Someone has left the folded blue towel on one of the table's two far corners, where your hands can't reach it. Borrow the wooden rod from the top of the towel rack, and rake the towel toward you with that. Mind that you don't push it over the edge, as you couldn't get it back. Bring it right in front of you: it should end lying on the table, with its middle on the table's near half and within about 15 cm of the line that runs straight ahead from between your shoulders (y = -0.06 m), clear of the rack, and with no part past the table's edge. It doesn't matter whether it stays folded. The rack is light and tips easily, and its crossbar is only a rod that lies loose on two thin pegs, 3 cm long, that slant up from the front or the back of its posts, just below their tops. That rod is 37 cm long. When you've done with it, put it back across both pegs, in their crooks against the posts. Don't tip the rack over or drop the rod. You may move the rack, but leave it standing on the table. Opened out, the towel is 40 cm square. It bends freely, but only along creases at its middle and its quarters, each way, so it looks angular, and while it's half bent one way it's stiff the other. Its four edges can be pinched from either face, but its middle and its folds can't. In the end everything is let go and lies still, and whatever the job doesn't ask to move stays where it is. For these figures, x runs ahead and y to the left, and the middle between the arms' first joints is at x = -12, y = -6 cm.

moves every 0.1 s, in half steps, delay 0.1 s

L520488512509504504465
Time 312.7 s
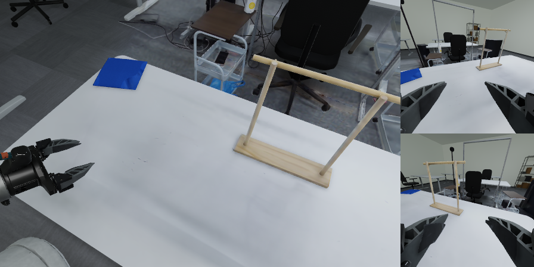C553 R615632267507526596600502492079e546648175 L427634337575530559562498422079e403643229

L539476522519508506465
L571458540532514510478e483502532
L591450552540518515495e477502546
L607448552542522516500
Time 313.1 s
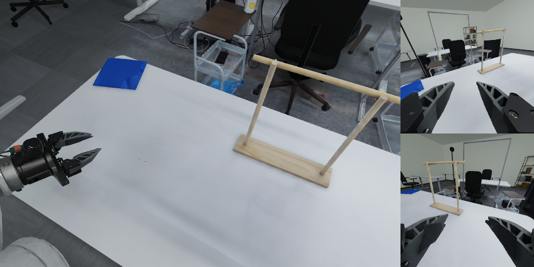C553 R615632267507526596600502492079e546648175 L436628343577525559557515420044e402644234

L605446553544520515500
L607446552544520515500
L608448551544522515500
L610452550543522513500
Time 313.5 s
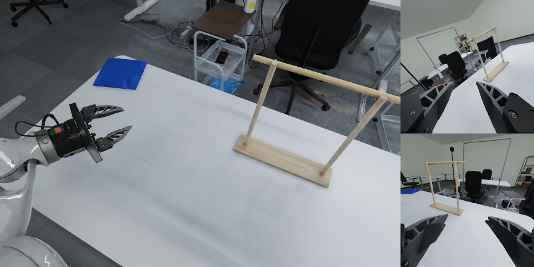C553 R615632267507526596600502492079e546648175 L459616356583515554540551424044e398645252

L607456552541520514500
L610458550542520516500
L610458550542520516500
L611464548541520514500
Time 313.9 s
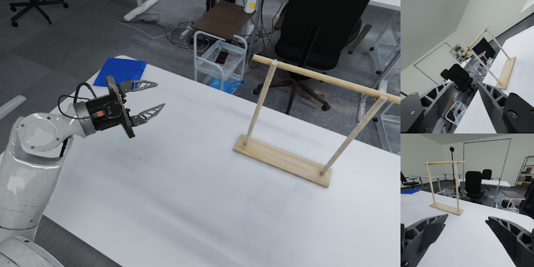C553 R615632267507526596600502492079e546648175 L478608365587510548526573437044e397643270

L611466548542520516500
L616472548542520516500
L616474548544520515500
L618480544542520516500
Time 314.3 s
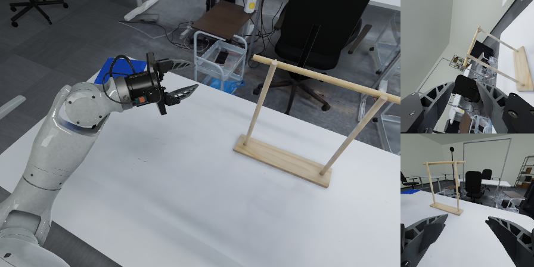C553 R615632267507526596600502492079e546648175 L500602375592506538510592461044e402636292

L618482544541518514500
L607486536532514510500
L593492530524512508500
L568496521514506504500
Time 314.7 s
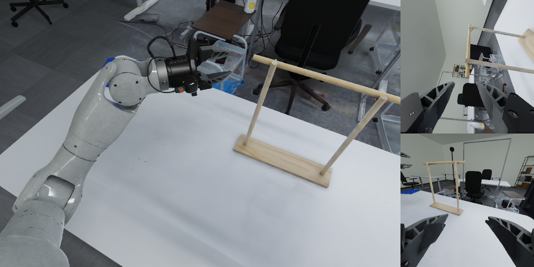C553 R615632267507526596600502492079e546648175 L522599383596506529497599487044e416632307

L546498514
L522500507
L508500503
hold
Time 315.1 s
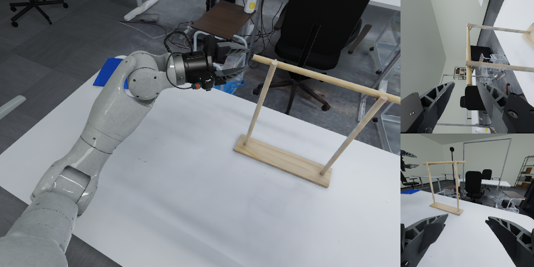C553 R615632267507526596600502492079e546648175 L530599385596507527496599491044e424631311

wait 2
L525506509
L549510515
L567512516
L574510520
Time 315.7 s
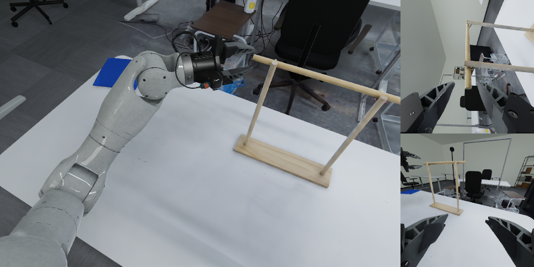C553 R615632267507526596600502492079e546648175 L536600387596507528496599491044e429630313

L559508514
L543504509
L520500508
L507500501
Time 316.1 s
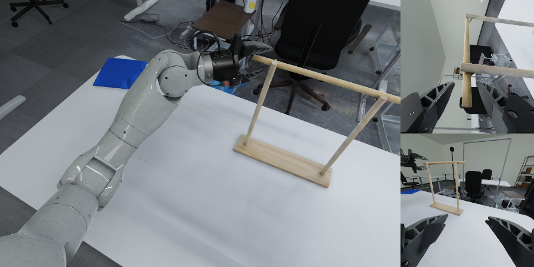C553 R615632267507526596600502492079e546648175 L547602390596507527496599490044e438629315

hold
hold
hold
L500500500500502500460
L500500500500502500460
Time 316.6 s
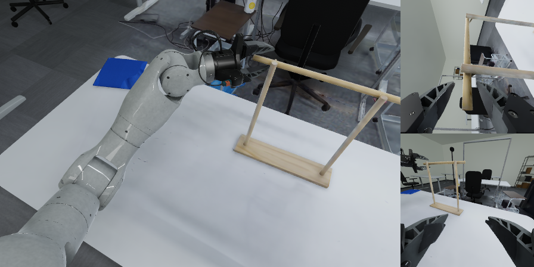C553 R615632267507526596600502492079e546648175 L547602390596507527496599491030e438628315

L498500501500500500470
L500498500500500500485
L502498499500500500485
L500498500500500500485
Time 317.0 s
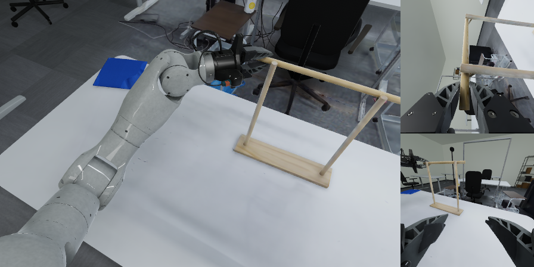C553 R615632267507526596600502492079e546648175 L547602390596507527496599490015e438628316

L501488502
L502478504
L502456504
L502442504
L472438515501490497490
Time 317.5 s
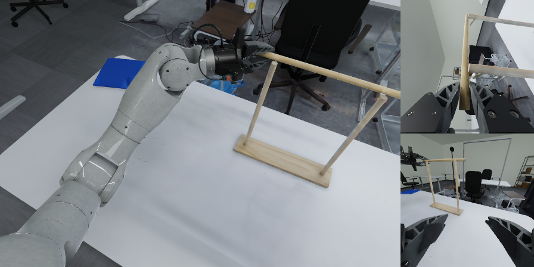C553 R615632267507526596600502492079e546648175 L548597391596507527495599490015e439627316

L443446525504480498490
L408466535508470498490
L391482542510464497490
L381502545508460498490
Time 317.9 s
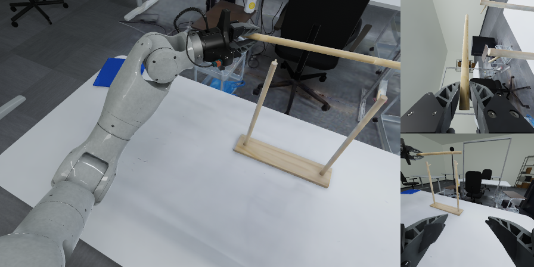C553 R615632267507526596600502492079e546648175 L534588397590505542498600493015e433627316

L380510543507460501490
L382522542509462504490
L383528544509462509490
L385538543507462510490
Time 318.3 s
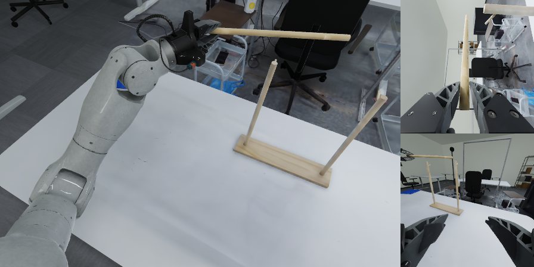C553 R615632267507526596600502492079e546648175 L507591407572503569497600499015e420632309

L386538542507464510490
L388546541505464513490
L388548541504464516490
L390550540504464516490
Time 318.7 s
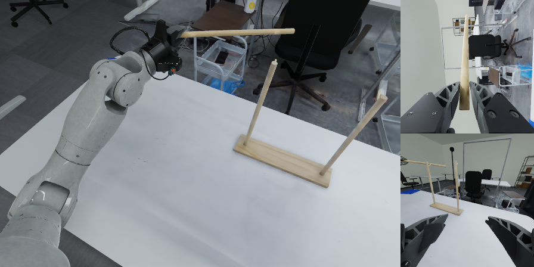C553 R615632267507526596600502492079e546648175 L484599416551505586488599501015e411634303

L390552540501464515490
L392556539499466516490
L391558542499466519490
L389560543496466518490
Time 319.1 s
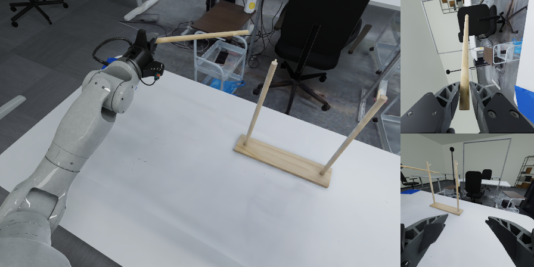C553 R615632267507526596600502492079e546648175 L462610424528509596476597498015e406634299

L390560540496466518490
L392562539495466516490
L393562541493466517490
L391558542492466515490
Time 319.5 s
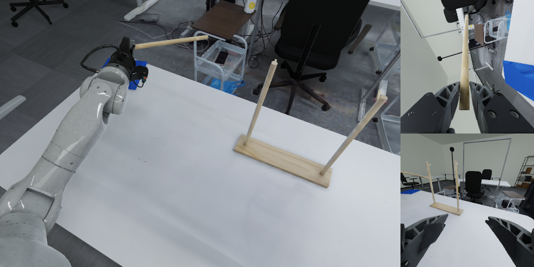C553 R615632267507526596600502492079e546648175 L443620431506513599468594489015e404633299

L390554540492466515490
L388554541492466515490
L390552540491466514490
L389548543490466512490
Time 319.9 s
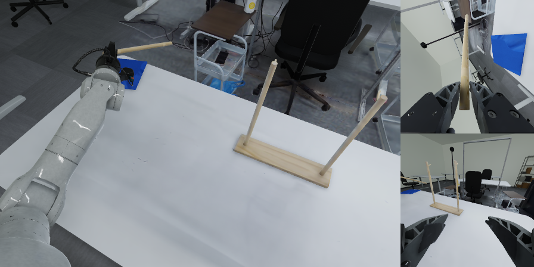C553 R615632267507526596600502492079e546648175 L418632441477518596461589474015e408630304

L389544543492464511490
L400534537493468508490
L415528531494474505490
L435516523496480505490
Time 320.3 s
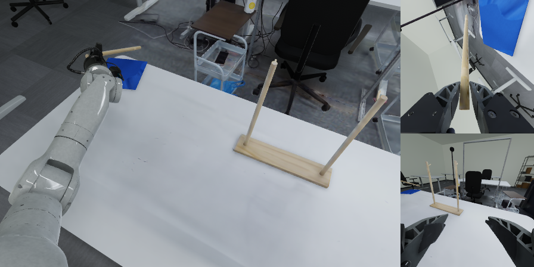C553 R615632267507526596600502492079e546648175 L399638447458520588462585463015e415627311

L457512516497486504490
L481504508499494503490
L494502501
hold
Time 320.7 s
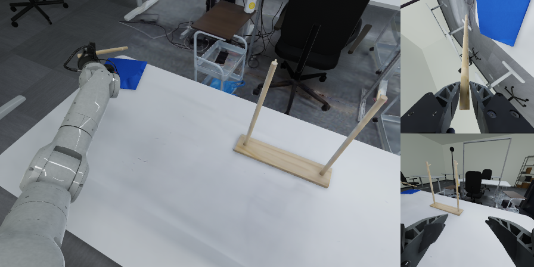C553 R615632267507526596600502492079e546648175 L392640450450520584464584459015e421622316

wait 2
L516498501496494500490
L532496501488490499490
L532514506490494498490
L514534504493494499490
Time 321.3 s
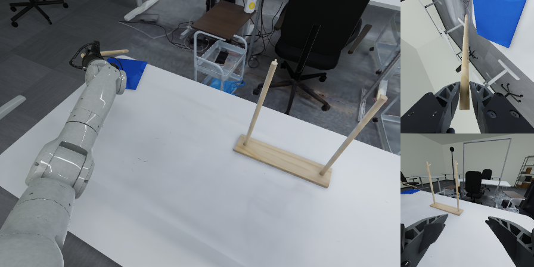C553 R615632267507526596600502492079e546648175 L395641450447524581466581453015e424621318

L499546498494496501490
L502534499
L486506496491500496490
L476486492484500491490
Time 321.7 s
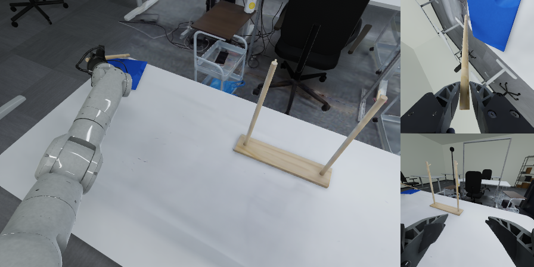C553 R615632267507526596600502492079e546648175 L396647450446529579467579449016e428616320

L453462493469500485490
L442454492456498480490
L433454472464496478490
L434466451473494478490
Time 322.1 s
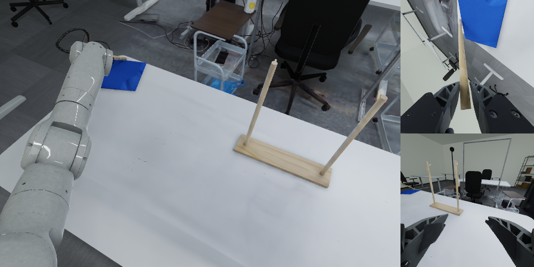C553 R615632267507526596600502492079e546648175 L388640448450551570475569432017e423610322

L440486434484496486490
L457498423493498490490
L469506415
L475504409
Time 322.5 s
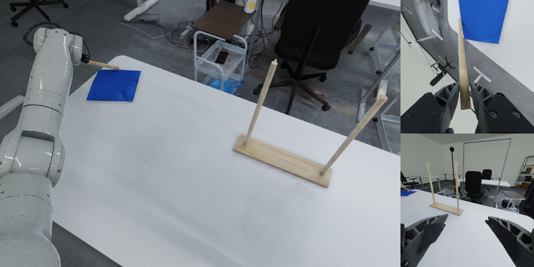C553 R615632267507526596600502492079e546648175 L378637435454563563484564425017e409612316

L478504407
L478504407
L478506407
L477506406
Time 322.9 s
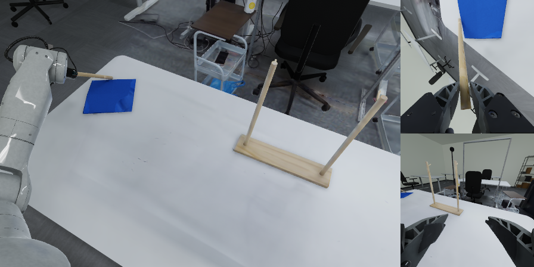C553 R615632267507526596600502492079e546648175 L373636417454562564484565425017e393619300

L479506416
L481506426
L481492429507500496490
L475476427516500492490e486538422
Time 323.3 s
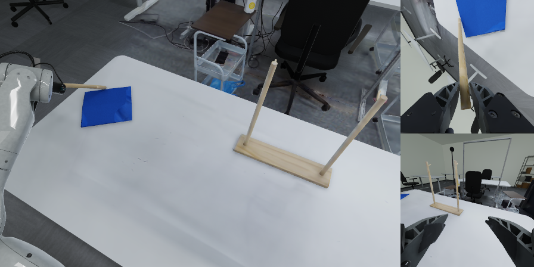C553 R615632267507526596600502492079e546648175 L370636401454562564484565426017e385622286

L473460435521500489490e492534425
L474452446522500491490
L484468470513500495490
L494488489
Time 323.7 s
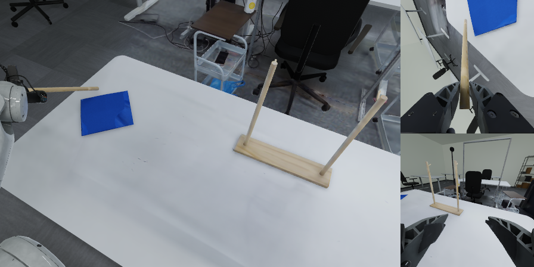C553 R615632267507526596600502492079e546648175 L365629390458556572488575435015e384629273

hold
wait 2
L528494506502506499490
L554492512504514498490
L592484520507524496490
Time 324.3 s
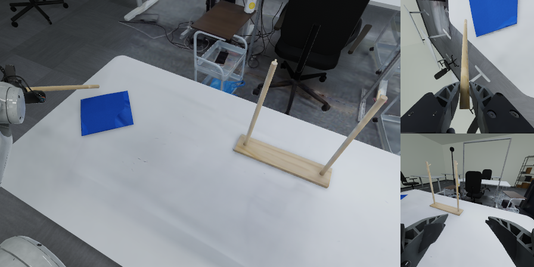C553 R615632267507526596600502492079e546648175 L369628390462555575486576437015e384630273

L614478523511530494490
L627472526512532493490e497494506
L626472524512532493490e496490509
L624468521512532493490
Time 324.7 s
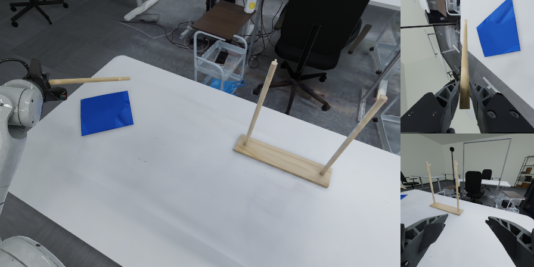C553 R615632267507526596600502492079e546648175 L390624395479550584479581446015e385630274

L625468518513532491490
L627462517513532491490
L627462514512532489490
L626460512513530486490
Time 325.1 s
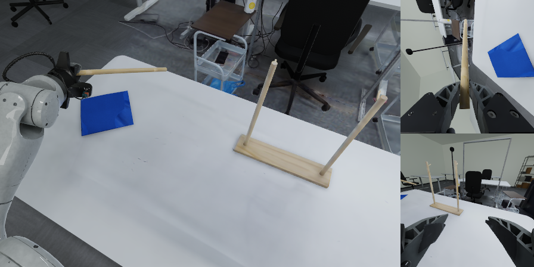C553 R615632267507526596600502492079e546648175 L415617398502543590474587459015e386630277

L625462511513530486490
L626460508510530485490
L625460506510532485490
L624460504509532484490
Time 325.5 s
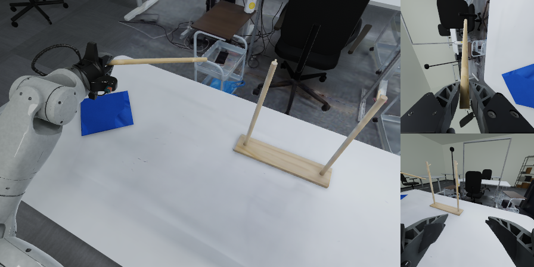C553 R615632267507526596600502492079e546648175 L444608400529532590477594474015e389629285

L622464504507530483490e515486542
L623462501508530485490e519486544
L622464499508530485490
L624466496505532484490
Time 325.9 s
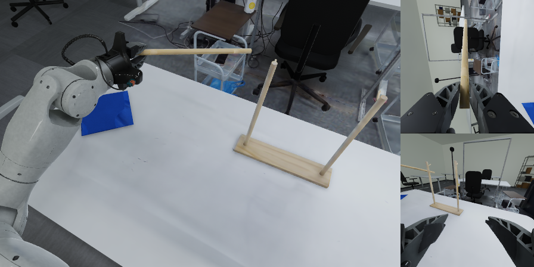C553 R615632267507526596600502492079e546648175 L466602400549524584483597483015e393627292

L626466495502532483490
L625466493502532483490
L626468490503532485490
L625472488501534486490
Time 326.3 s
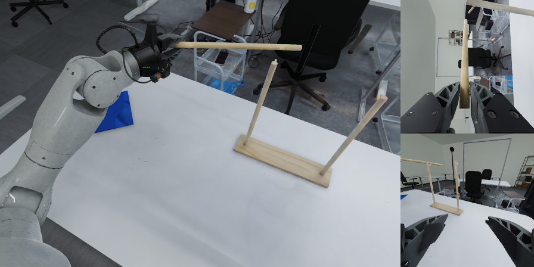C553 R615632267507526596600502492079e546648175 L492595399569515570491599488015e403628302

L627474487500534487490
L627478487499534489490
L628482485498536492490
L627488483498536496490
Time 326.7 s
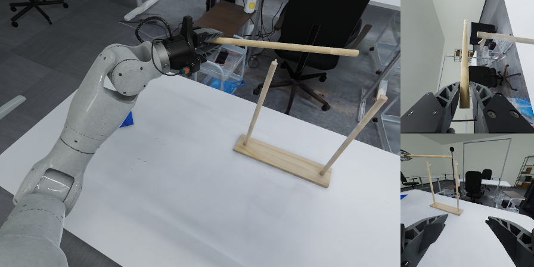C553 R615632267507526596600502492079e546648175 L521590395588508548496599490015e420627312

L627494483499536498490
L608512486499532498490
L589528489499526498490
L560530493498516501490
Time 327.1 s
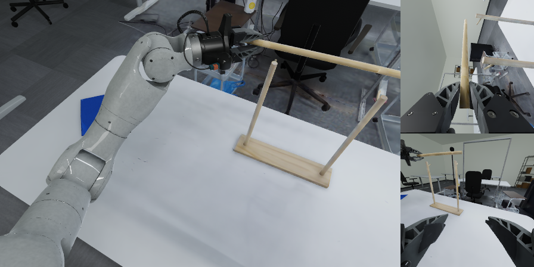C553 R615632267507526596600502492079e546648175 L541591391596506528496600491015e434624318

L543524496498510501490
L518510500
L505506502
hold
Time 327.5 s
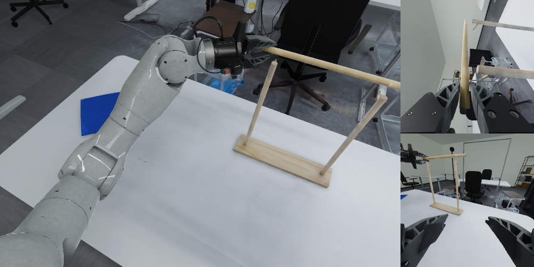C553 R615632267507526596600502492079e546648175 L548595390597507522495599490015e439623319

hold
L498514501
L496526502
L496536500
L496536500
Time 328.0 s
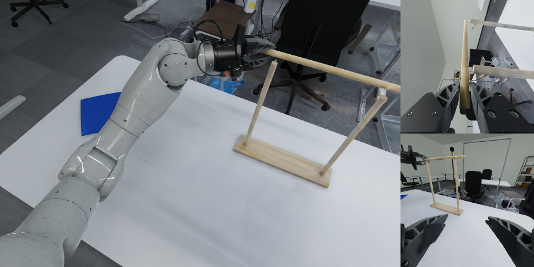C553 R615632267507526596600502492079e546648175 L548597390597506521496599491015e439624318

L496530500
L497522499
L498510501
L500504500
